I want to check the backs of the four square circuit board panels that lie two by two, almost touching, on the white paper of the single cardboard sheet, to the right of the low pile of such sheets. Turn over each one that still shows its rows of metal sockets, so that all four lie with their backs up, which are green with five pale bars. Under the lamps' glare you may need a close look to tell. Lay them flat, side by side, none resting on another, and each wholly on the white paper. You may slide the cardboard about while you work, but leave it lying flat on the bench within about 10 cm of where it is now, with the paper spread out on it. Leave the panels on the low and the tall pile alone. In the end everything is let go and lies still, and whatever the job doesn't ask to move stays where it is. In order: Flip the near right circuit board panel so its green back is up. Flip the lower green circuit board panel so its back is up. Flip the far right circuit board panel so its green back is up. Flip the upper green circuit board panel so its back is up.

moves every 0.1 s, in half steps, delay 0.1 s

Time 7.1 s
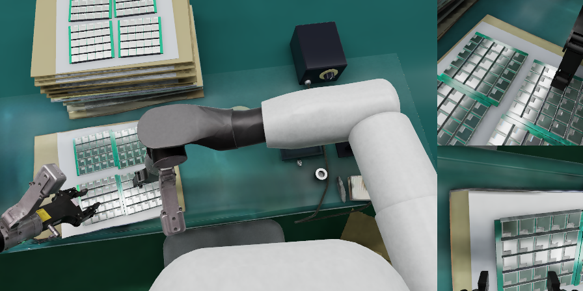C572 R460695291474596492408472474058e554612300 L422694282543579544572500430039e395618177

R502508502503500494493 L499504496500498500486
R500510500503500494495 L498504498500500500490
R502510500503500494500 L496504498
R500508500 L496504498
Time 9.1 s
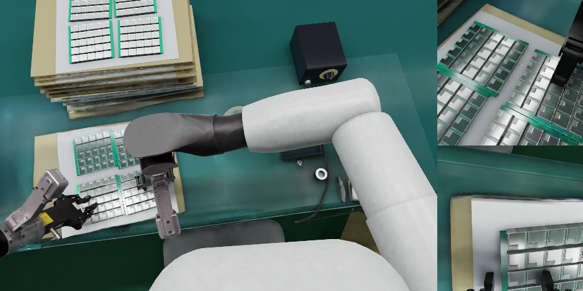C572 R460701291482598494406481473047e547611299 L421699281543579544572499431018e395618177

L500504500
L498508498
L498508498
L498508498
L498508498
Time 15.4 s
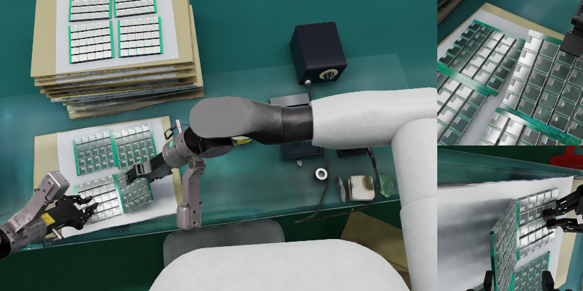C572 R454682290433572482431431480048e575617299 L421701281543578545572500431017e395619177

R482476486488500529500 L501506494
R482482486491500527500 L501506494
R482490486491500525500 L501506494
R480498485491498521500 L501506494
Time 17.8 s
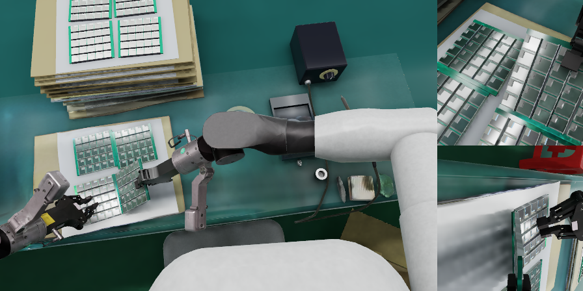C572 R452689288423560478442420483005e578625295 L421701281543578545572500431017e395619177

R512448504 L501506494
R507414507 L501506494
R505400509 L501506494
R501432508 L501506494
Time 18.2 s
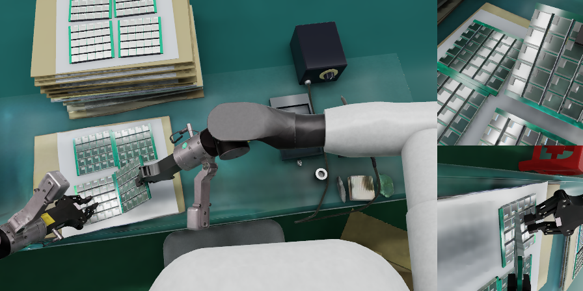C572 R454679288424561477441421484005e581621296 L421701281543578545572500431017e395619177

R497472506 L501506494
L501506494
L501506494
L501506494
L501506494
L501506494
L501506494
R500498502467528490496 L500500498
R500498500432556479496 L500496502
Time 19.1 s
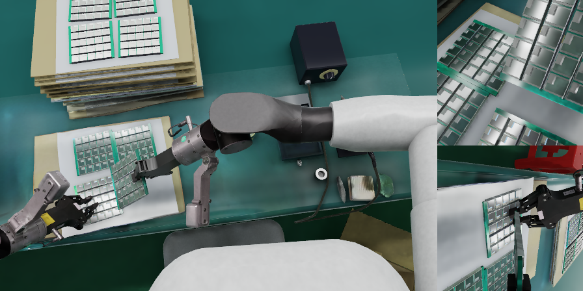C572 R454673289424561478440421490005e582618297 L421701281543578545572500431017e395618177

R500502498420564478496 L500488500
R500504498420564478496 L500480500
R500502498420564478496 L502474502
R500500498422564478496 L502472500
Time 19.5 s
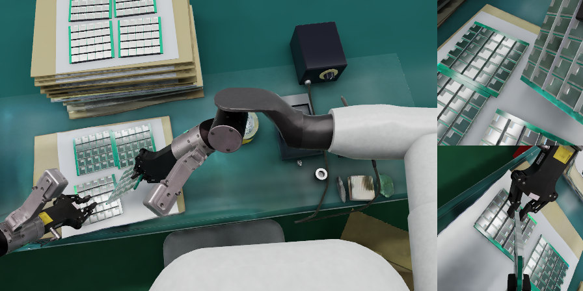C572 R454672289424561479440446559005e583625294 L421698281543579544572500431017e395618177

R501500496422564478496 L502482500520536519500
R497500496420564480496 L500494500537570539500
R497500496420564480496 L502500496543582546500
R496500498420564480496 L501502496543582546500
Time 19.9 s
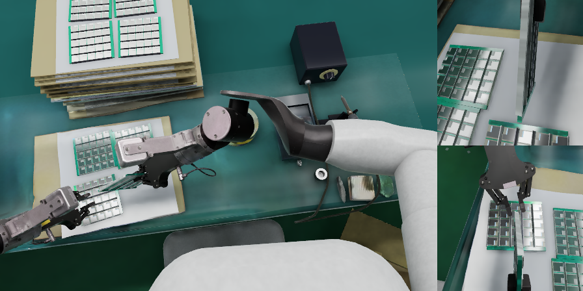C572 R454672289425563480475502597005e582635288 L421695282543579544543526413017e394615177

R496500498420566480496 L501502496543582546500
R495500495418566479496 L500500498543582544500
R495500491416566481496e442578416 L500500498545582544500
R498502498412570477496e468540452 L500500500545582544500
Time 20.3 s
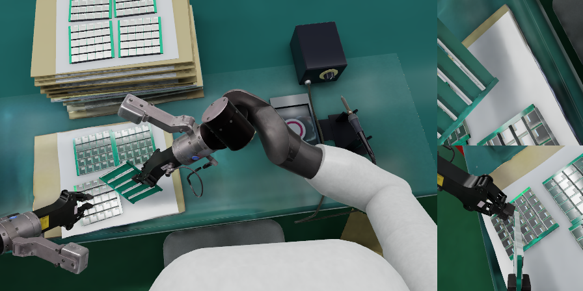C572 R454672289425562480521552583005e575652275 L421695281543579544474557422017e392611179

R503506494399578471496e487520474 L498498500518558533506
R509512493384588463496e494512483 L492496499493534523506
R516530486407564468496 L489494505489528523510
R521548478439534476496 L491496505489526521507
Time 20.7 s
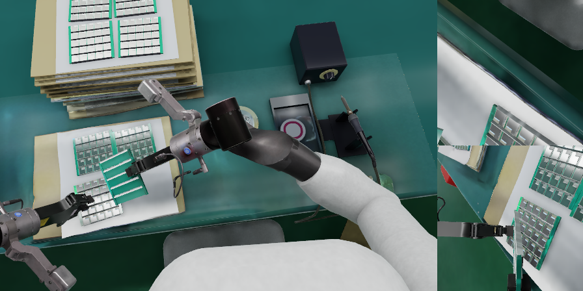C572 R452671291422560482552578536005e572655271 L420695280540585535435553445022e389610184

R509536489483508492496 L494498503492518513505
R502524500498500500496 L492498503492518513507
R502528500 L490498501490522517506
R502528500498500500496 L493496505492518515500
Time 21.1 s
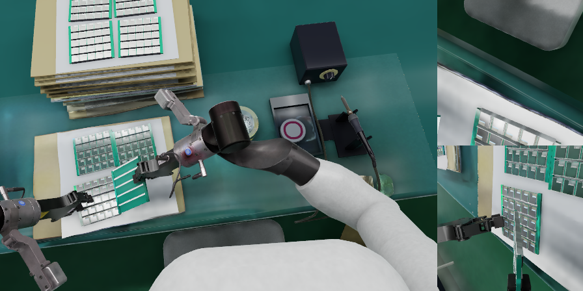C572 R454677289424561478559579518005e572657268 L419696280534591523422541453031e385605192

R502528500 L492496503492518515507
R502532500498502502496 L490498501490522517507
R502528498 L494498503492516513505
R504530499 L494498503492518515507
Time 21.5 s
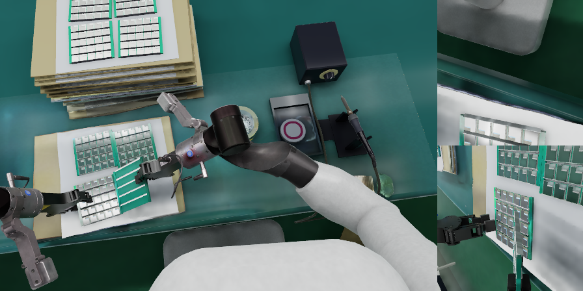C572 R454681290423560478558580517005e572658266 L417695280526596512412529462039e382601201

R502530500 L490498501490522519506
R502526498 L494498501492518513500
R502528496 L498500502497508506500
R502532498500498502496
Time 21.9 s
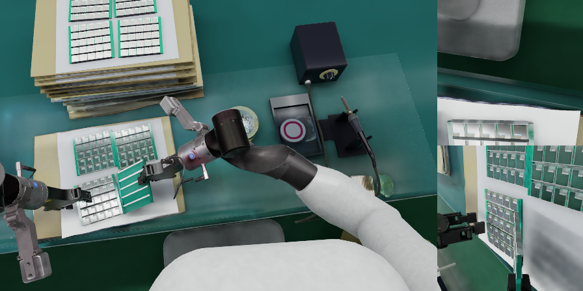C572 R454686290423560478558580517005e573659265 L416695280518598505406519471044e381597209

R502528496
R502516496498500498514
R500508498498500498506
R500506498
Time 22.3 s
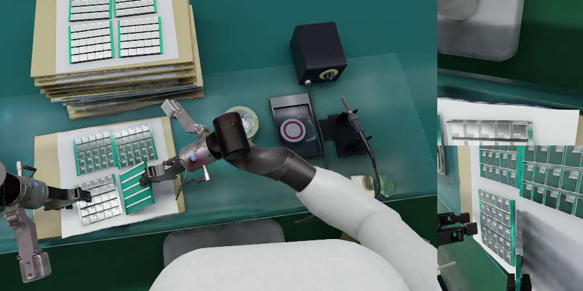C572 R454689290423559477557580517009e573659264 L416695280518598504406518472044e381597209

hold
hold
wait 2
R508506501501500496507
R516510504503500494507
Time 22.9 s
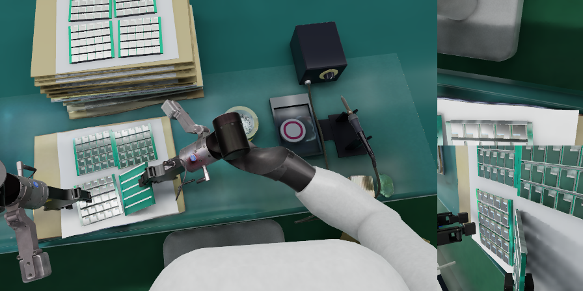C572 R454690290423560477558580517011e573659264 L416695280517598504406518472044e381597209

R519514506503502490506
R521520509504502486500
R511512505503500492500e509492511
R511510505503500494500
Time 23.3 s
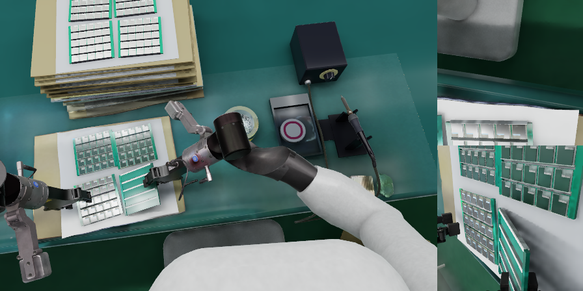C572 R457693291427565479563576518018e574659265 L416695280517598504406518472044e381597209

R513514506503500490500
R511514505503500492500
R509510505502500496500
R511514505
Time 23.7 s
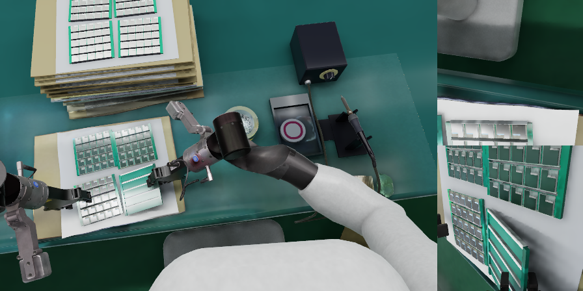C572 R459695291430569479566573519018e575658266 L416695280517598504406518472044e381597209

R513516506502500496500
R510512503
R512506502
R514504504
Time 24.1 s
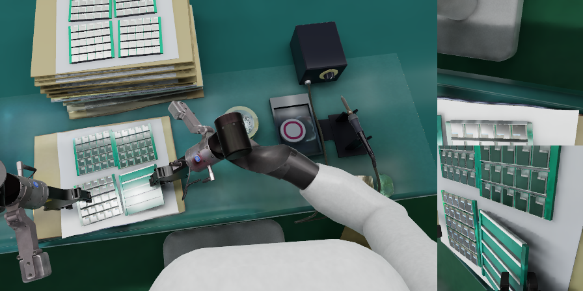C572 R461696292431570480567572520018e575658266 L416695280517598504406518472044e381597209

R514504504
R510502503
R510500503
R512500504
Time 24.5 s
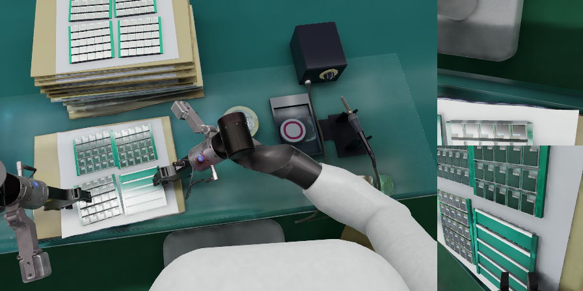C572 R462697292432570480567571520018e577658266 L416695280517598504406518472044e381597209

R512500504
R512500504
R510498503
R508496503
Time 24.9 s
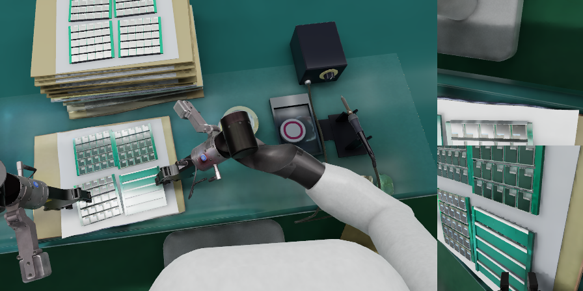C572 R464697293431570480567571520018e578657266 L416695280517598504406518472044e381597209

R506492503
R505492505
R507492507
R507492507
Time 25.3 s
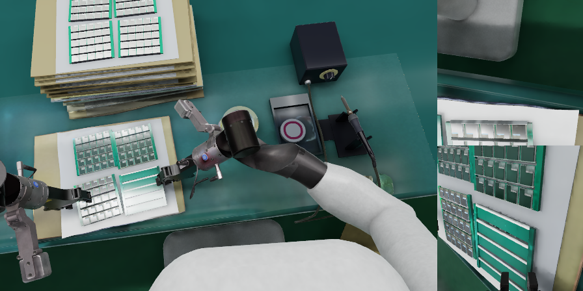C572 R465695292431570480567572520018e579657266 L416695280517598504406518472044e381597209

R505494507
R503498506
R503500504
R503500504
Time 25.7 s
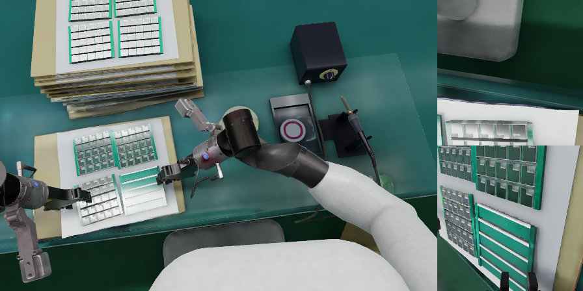C572 R465694292431570480567571520018e579657266 L416695280517598504406518472044e381597209

R503500504
R501500504
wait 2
R494502499 L498508498
R486504496 L496516498500500502500
R479504493 L496518498498500504500
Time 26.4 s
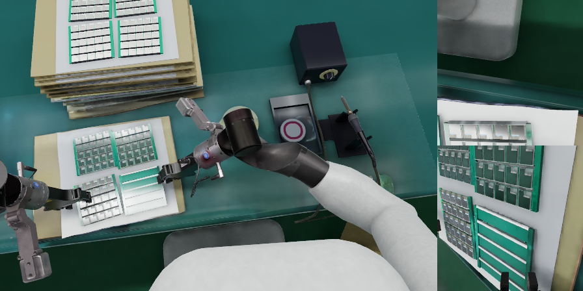C572 R465695293432570481567571520018e579657266 L415696280517598505406517472044e381597210

R477504491 L496518498
R477502491 L496518498498502502500
R477502491 L496520498
R477502491498500500500 L498512500
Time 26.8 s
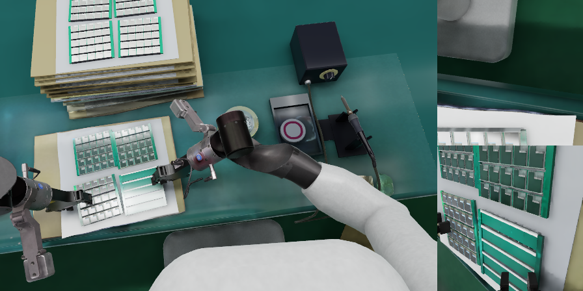C572 R461695292432570481568571520018e576658266 L415700280515599503405515472044e380596213

R479502493 L500504498
R485502494
R487502494
R485504494
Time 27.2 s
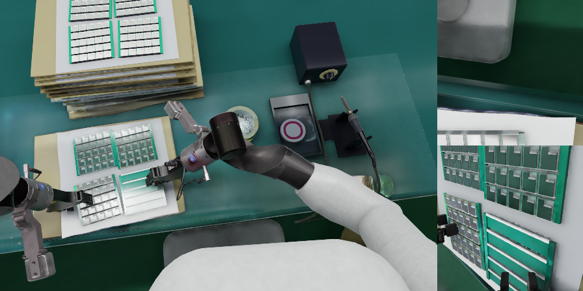C572 R458696292432570480568571519018e573658267 L414701279515599503405515473044e380595214

R483504494
R485504492
R489504495
R489504495
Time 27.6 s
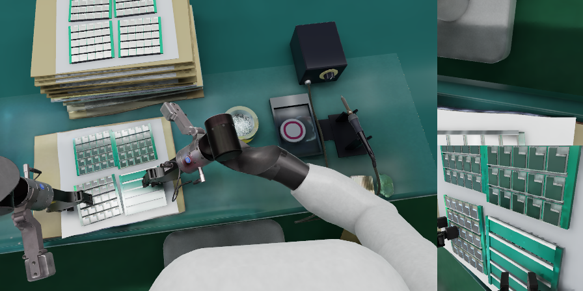C572 R456697291432570480568571519018e571658267 L414701279515599503405515473044e380595214

R489506495
R493506495
R499508496
R501508494
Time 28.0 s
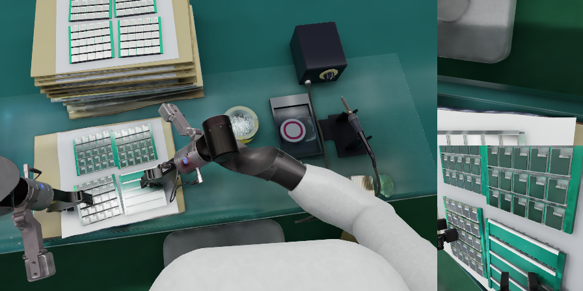C572 R455698291432570481568571519018e570658267 L414701279515599503405515473044e380595214

R503510494
R503510494
R505512495
R505516495e512496504
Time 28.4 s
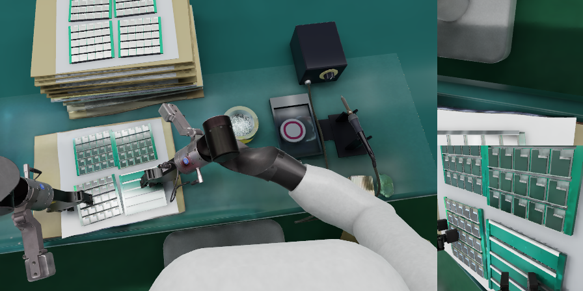C572 R454698291431570481567572519018e570658266 L414701279515599503405515473044e380595214

R507518495e512496504
R509522495
R509520495
R509520495
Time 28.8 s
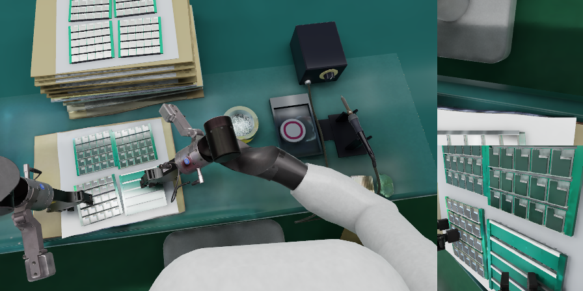C572 R454698291430569480566573519017e571658267 L414701279515599503405515473044e380595214

R509520495
R509518495
R509518495
R509520495
R509520495
R509518495
R509518495
R509518495 L502500500
R509518495 L506500501
R509518495 L508500503
R509520495 L508500501
R509520495 L506502501
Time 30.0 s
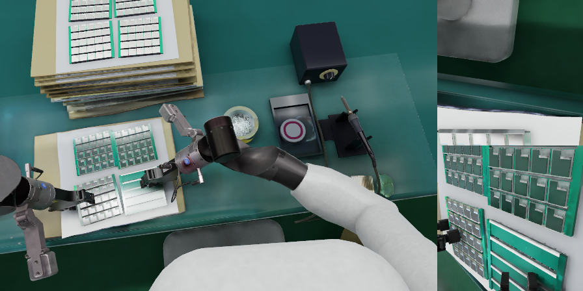C572 R454698291430569480566573519017e571658267 L416701280515599503405516472044e380595215

R509518495 L504502499
R509518495 L504502499
R509518495 L506502501
R509518495 L508502501
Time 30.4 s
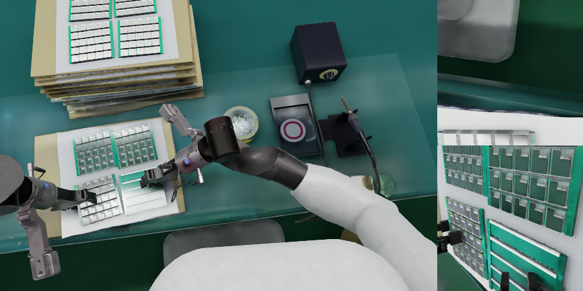C572 R454698291430569480566573519017e571658267 L417701280515599503405516472044e380595215

R509518495 L504500499
R509518495 L504500499
R509518495 L506502501
R509518495 L508502501
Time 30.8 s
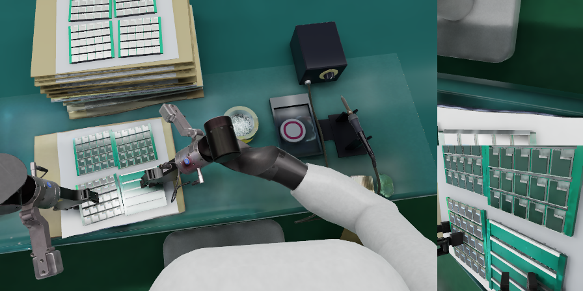C572 R454698291430569480566573519017e571658267 L418701281515599503405516472044e380594217

R509518495 L508502499
R509518495 L508500499
R509518495 L510500499
R509518495 L512500500
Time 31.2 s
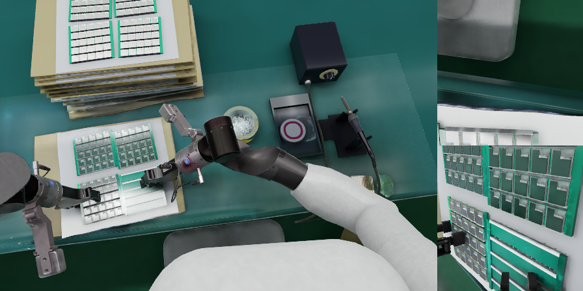C572 R454698291430569480566573519017e571658267 L419701281514599503405515472045e380594218

R509518495 L500500500500500500500
R509518495 L500500500
R509518495
R509518495
R509518495
R509518495 L502502500
R509518495 L502504500502502498500
R509518495 L506502501
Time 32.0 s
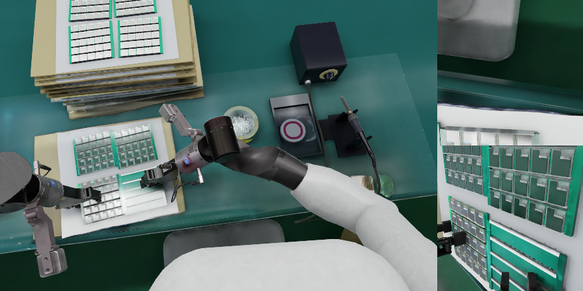C572 R454698291430569480566573519017e571658267 L419701281514599504405515472046e381594218

R509518495 L510500501
R509518495 L510498501
R509518495 L510496501
R509518495 L510486501505502491500
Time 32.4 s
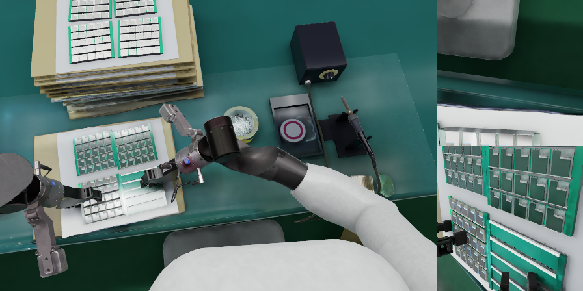C572 R454698291430569480566573519017e571658267 L419701282514599504405515473047e381594217

R509518495 L508476499508502481500
R509518495 L510470501509498475500
R509518495 L510468503511496475500
R509518495 L509466505513496475500
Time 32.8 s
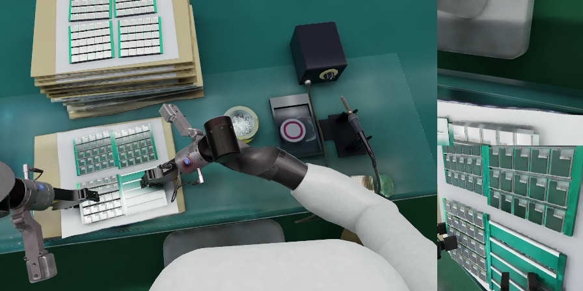C572 R454698291430569480566573519017e571658267 L419698281525597509407526474047e381597209

R509518495 L511464505513496475500
R509518495 L511464505517496476500
R509518495 L513466506519494474500
R509518495 L513464506519492474500
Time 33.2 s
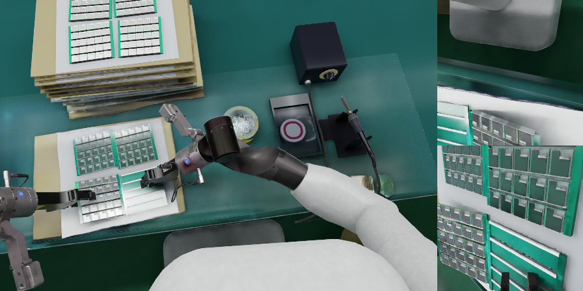C572 R454698291430569480566573519017e571658267 L420692281539590519413542476047e383603197

R507518495 L515464506519492474500
R507518495 L517464506522490473500
R507518495 L518466504522488473500
R507518493 L520466503522488473500e524504455
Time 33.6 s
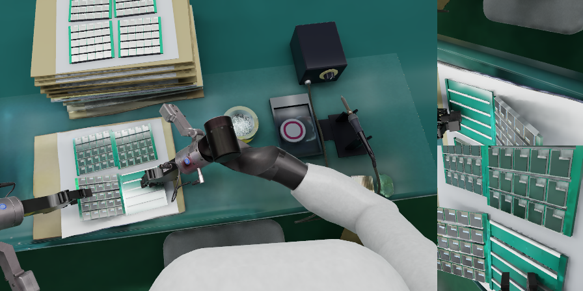C572 R454698291430569480566573519017e571658267 L421685282551579534422559478047e388610185

R507518493 L522468503522488473500e521494460
R507518495 L523476495519488474500
R507518493 L523478495520486472500
R507518493 L525482495516486472500
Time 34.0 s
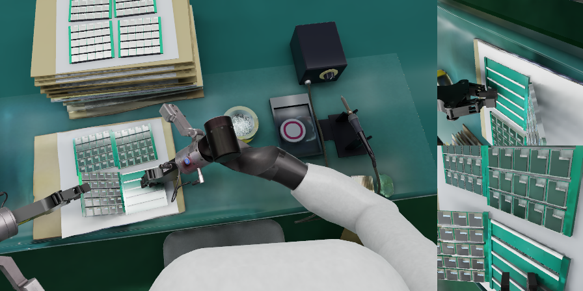C572 R454698291430569480566573519016e571658267 L424678284560561551437576483047e393612177

R507518495 L527486497513486473500e519504476
R507518493 L531494498509492477500e507500489
R507518493 L531504496505496480500
R507518493 L517520494499498490492
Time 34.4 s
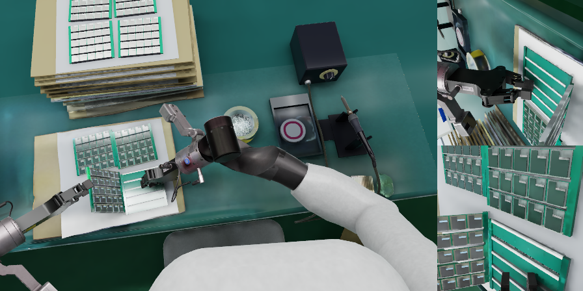C572 R454698291430569480566573519016e571658267 L429674285565543562453588488045e397614172

R507518493 L496524498500498500492
R507518493 L488526496499500508488
R507518493 L486524498497500510492
R507518493 L486524498496500512489
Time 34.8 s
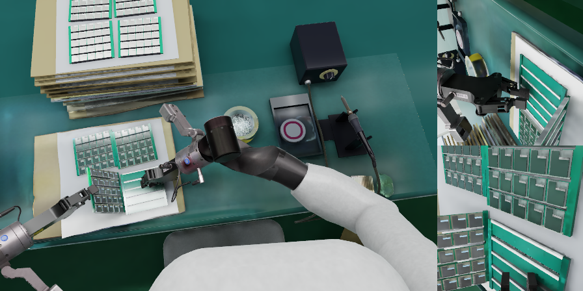C572 R454698291430569480566573519016e571658267 L429678284565543562454588487034e397615173

R507518493 L484526498496500514493
R507518493 L486526498496500514489
R507518493 L488528496496500514492
R507518493 L488528496496500514489
